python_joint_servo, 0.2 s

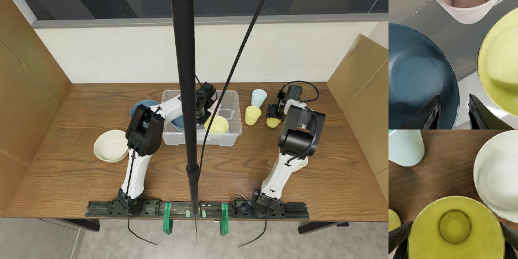R joints -20 111 74 -20 -7 -11, 452 -404 81, 54 -8 -84, -15 -99 -1, 77. L joints -37 121 101 -51 -9 0, 405 -12 101, 34 -5 -94, -54 -83 -16, 29. Camera -190 -15 882, 56 3 -83, 2 -100 -2
right.servo_j([-0.354, 1.931, 1.286, -0.352, -0.123, -0.195])
right.gripper.move(0.077)
left.servo_j([-0.654, 2.117, 1.756, -0.884, -0.160, -0.005])
left.gripper.move(0.029)

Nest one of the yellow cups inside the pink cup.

right.servo_j([-0.355, 1.868, 1.426, -0.469, -0.126, -0.196])
right.gripper.move(0.036)
left.servo_j([-0.636, 2.043, 1.859, -1.001, -0.147, 0.008])
